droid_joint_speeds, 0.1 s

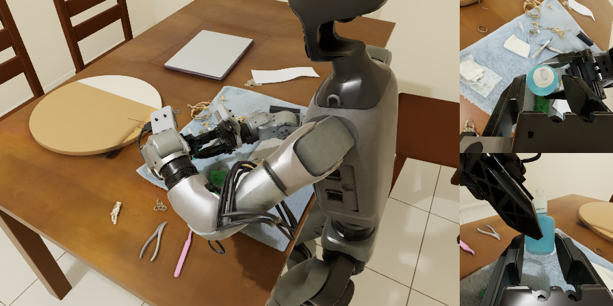R joints -18 -2 23 -10 -2 14 26, 293 60 91, 63 77 -12, 77 -64 0, 35. L joints -53 53 -20 -2 -59 68 -38, 298 71 105, 19 -78 -60, -74 -51 43, 44. Camera -87 554 661, 37 -63 -68, -87 -50 0

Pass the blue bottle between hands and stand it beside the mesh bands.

[0.00, 0.00, 0.00, 0.00, 0.00, 0.00, -0.01, 0.75, 0.00, 0.02, -0.02, -0.02, 0.00, -0.02, -0.04, 0.76]
